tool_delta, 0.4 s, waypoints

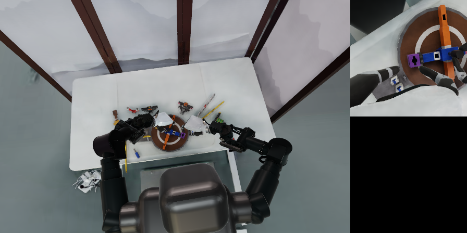R 48 1141 343, -28 93 -22, -88 -16 44, 29, tips -31 129 184, -36 174 192, -34 130 137, -57 133 135, -75 133 133. L -52 1171 370, 24 88 -42, 84 3 55, 16, tips 46 132 180, 53 164 188, 48 129 136, 70 130 131, 89 132 128. Camera 1244, -1 93 36, 100 2 0

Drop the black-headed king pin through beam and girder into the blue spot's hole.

R500500500500500500503t500500500i500499500 L500501502500500500484t500500500i500500500r500500500
